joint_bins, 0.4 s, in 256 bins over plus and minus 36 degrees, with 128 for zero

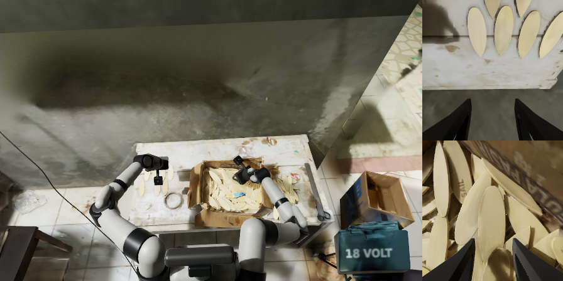R joints -20 46 -26 -99 34 48 -31, 505 -180 54, 32 51 -80, 64 -74 -21, 38. L joints -62 45 -65 -79 -75 -39 -31, 552 224 148, 45 1 -90, -1 100 0, 43. Camera -128 -41 1332, 57 -1 -82, -4 -100 -2

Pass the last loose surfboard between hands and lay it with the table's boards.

128 123 127 132 125 128 131 106 128 128 128 128 128 128 128 125
